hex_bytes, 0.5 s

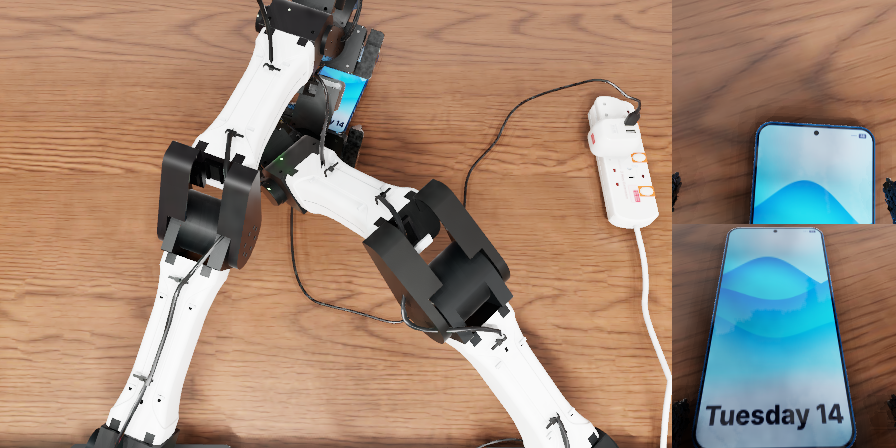R -15 870 474, 33 57 75, 92 -3 -38, 95. L 2 837 587, 20 84 51, 93 0 -36, 94. Camera 889, 0 94 34, 100 0 0

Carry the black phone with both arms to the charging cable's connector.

8EA7F761081482281D00076856766E80C7967ED004
